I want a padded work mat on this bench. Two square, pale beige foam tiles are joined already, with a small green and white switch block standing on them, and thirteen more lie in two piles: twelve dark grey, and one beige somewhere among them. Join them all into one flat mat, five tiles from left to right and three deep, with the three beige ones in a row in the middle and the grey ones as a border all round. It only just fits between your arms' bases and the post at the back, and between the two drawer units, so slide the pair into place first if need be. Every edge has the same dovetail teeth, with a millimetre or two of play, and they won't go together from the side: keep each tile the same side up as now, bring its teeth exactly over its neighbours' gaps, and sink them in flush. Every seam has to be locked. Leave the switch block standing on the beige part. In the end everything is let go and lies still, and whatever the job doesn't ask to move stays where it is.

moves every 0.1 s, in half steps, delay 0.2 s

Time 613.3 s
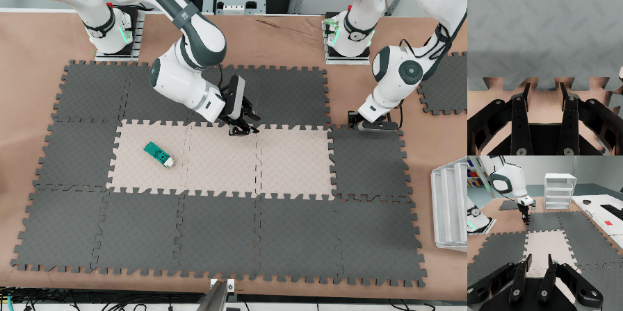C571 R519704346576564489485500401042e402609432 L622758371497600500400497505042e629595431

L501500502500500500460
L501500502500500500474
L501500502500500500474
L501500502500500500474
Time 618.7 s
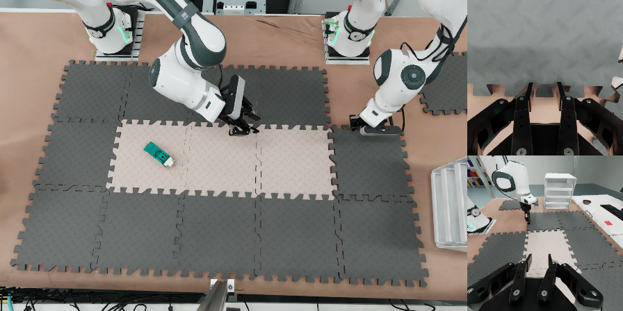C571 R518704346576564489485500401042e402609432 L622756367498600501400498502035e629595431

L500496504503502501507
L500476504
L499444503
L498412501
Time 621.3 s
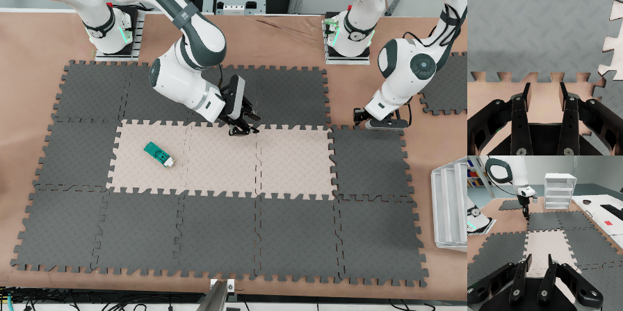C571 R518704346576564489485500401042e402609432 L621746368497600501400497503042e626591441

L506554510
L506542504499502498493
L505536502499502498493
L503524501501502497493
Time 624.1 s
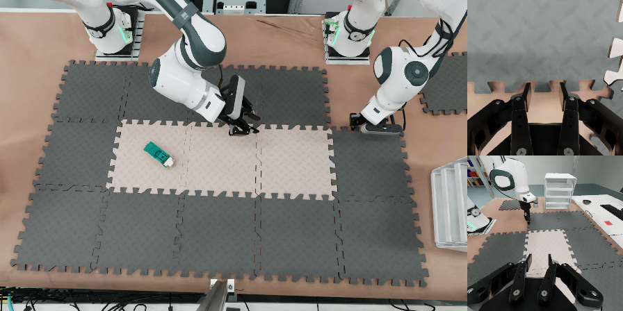C571 R518704346576564489485500401042e402609432 L621752366495600499400495504042e628594434

L508482516
L507492517
L506494515
L504492509
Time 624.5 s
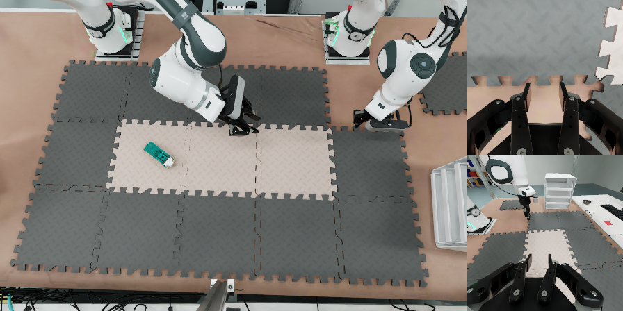C571 R518704346576564489485500401042e402609432 L621746366497600498400497504042e626591441

L501490504
L501490502
L500490500
L500494500
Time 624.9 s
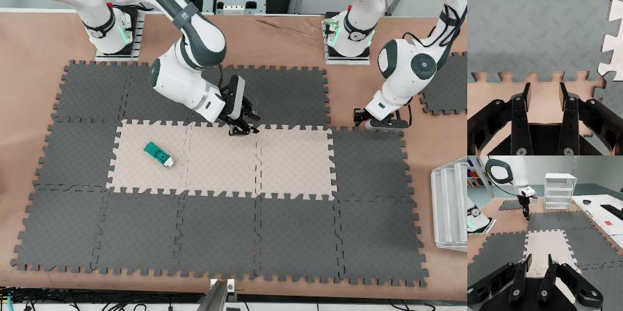C571 R518704346576564489485500401042e402609432 L622745367497600500400497504042e626591442

hold
hold
hold
hold
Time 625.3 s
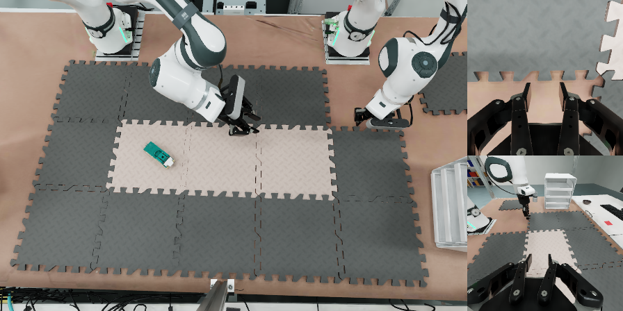C571 R518704346576564489485500401042e402609432 L622744367497600500400497504042e626590443

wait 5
L505502496e502502495
L517502493e506502493
L539504489499498503500e513504490
L565504485e520504486
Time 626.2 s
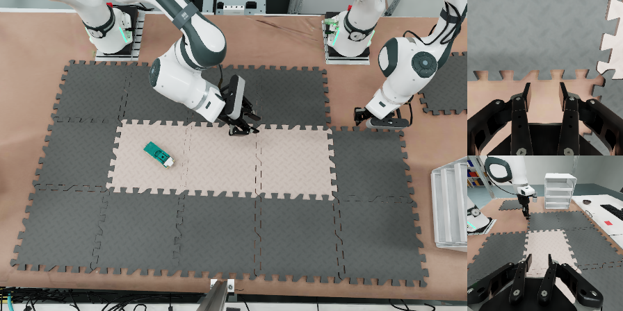C571 R518704346576564489485500401042e402609432 L622744367497600500400497504042e626590443

L591506481500498504500e529506480
L614508479500498506500e536510477
L636510480500496506500e545512472
L656516488500496506500e553516466
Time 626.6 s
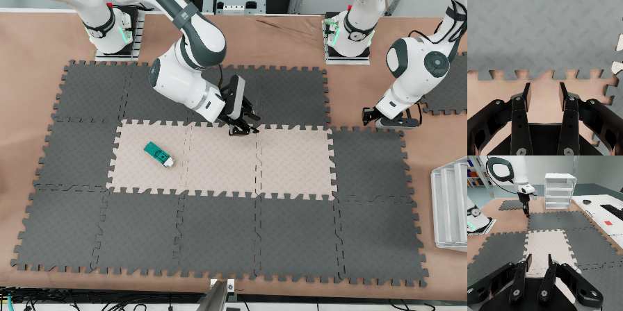C571 R518704346576564489485500401042e402609432 L631744367496600499400496503042e628590443

L673522498501496508500e561518463
L689526511499496509500e569522462
L702530527499496509500e576524464
L712532547498498507500e580526468
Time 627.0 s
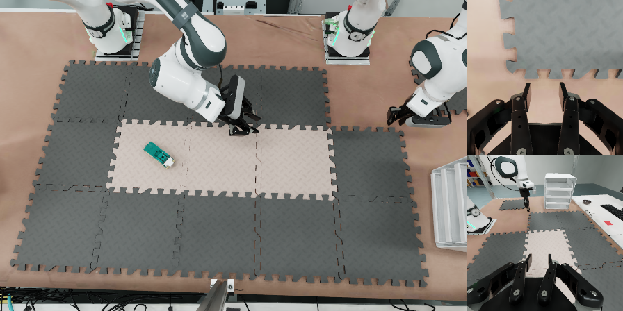C571 R518704346576564489485500401042e402609432 L654743367494600497400494501042e634591443

L718532568498498505500e584528473
L720532589497498503500e585528481
L718532610497496503500e588530489
L712532629496496501500e588530495
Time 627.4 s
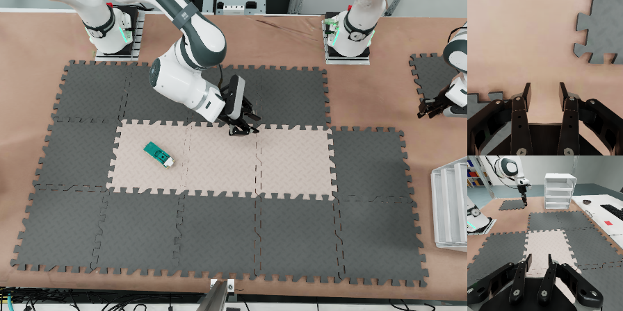C571 R518704346576564489485500401042e402609432 L686745376492599494400491500042e643593442

L703532648496498500500e587532502
L690530664497498499500e585532507
L673530677497498499500e580532511
L654528682499498496500e577532515
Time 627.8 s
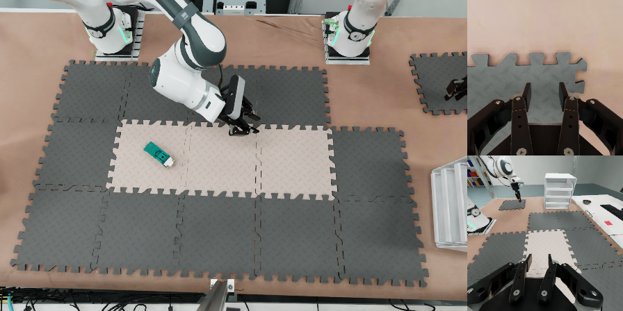C571 R518704346576564489485500401042e402609432 L717746397493599489400492498042e654595445

L637528684499500496500e572532519
L618526684500500496500e568532520
L600526676502500495500e562530521
L584524663e557530518
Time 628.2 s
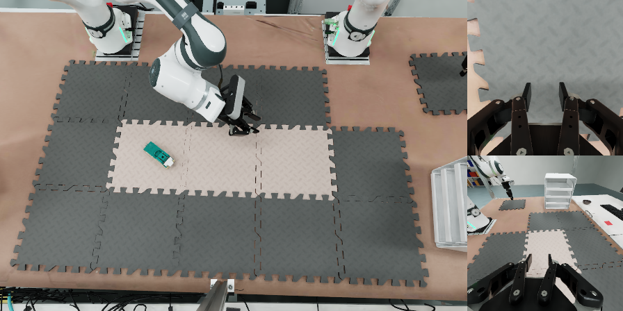C571 R518704346576564489485500401042e402609432 L739747426496599486400495497042e662597450

L566522644503502497500e552528516
L552522621e546526512
L540520596504502499500e540524508
L531520567e533522502
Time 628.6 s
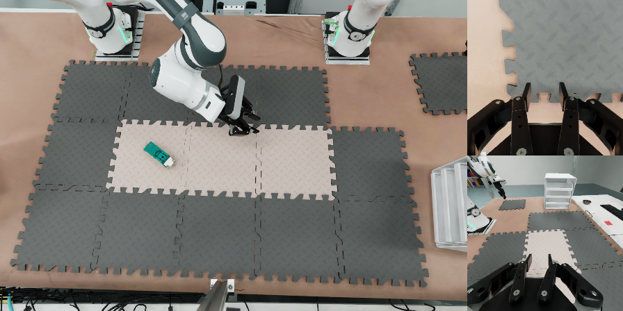C571 R518704346576564489485500401042e402609432 L750748450500599486400499496042e667599455

L522520539e528520495
L516520519
L513520512
L511520511
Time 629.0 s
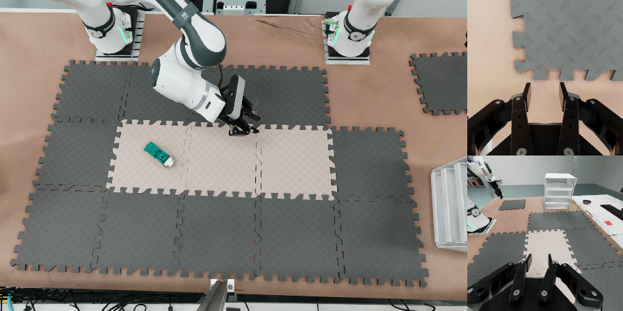C571 R518704346576564489485500401042e402609432 L753748459501599486400501496042e669600457

L511520511
L511518511
L508514510
L507508506
